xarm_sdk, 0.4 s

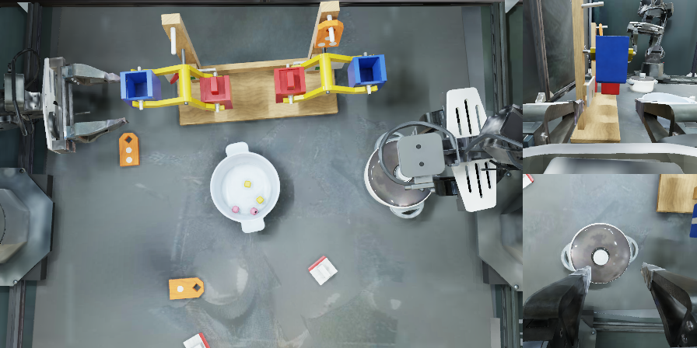R 103 -231 180, 4 33 -94, 98 15 10, 53. L 202 231 114, 10 -99 5, -100 -9 3, 59. Camera -2 -9 857, 12 1 -99, 1 -100 -1
right.set_servo_cartesian([103.3, -230.6, 180.5, 174.1, -18.6, 100.7])
right.set_gripper_position(758)
left.set_servo_cartesian([201.6, 230.9, 114.1, 28.8, -86.9, 66.7])
left.set_gripper_position(841)

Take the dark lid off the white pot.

right.set_servo_cartesian([93.7, -254.9, 154.0, 179.6, -13.7, 98.2])
right.set_gripper_position(754)
left.set_servo_cartesian([201.4, 230.9, 114.1, 27.1, -86.9, 68.4])
left.set_gripper_position(847)
